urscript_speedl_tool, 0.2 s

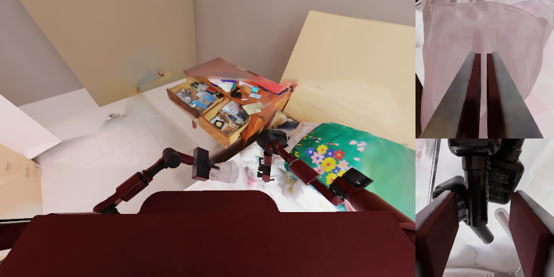R 393 898 407, 25 96 -9, 35 0 94, 32. L 47 719 366, 79 61 5, 0 8 -100, 3. Base. Camera 938, 0 78 63, 100 0 0

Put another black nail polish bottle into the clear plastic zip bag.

speedl(in_tool([0.004, -0.001, 0.006, 0.00, 0.00, 0.00]), a=5) # right
rq_move(255) # right
speedl(in_tool([0.000, 0.000, 0.000, 0.00, 0.00, 0.00]), a=5) # left
rq_move(255) # left
set_base([0.000, 0.000, 0.00])
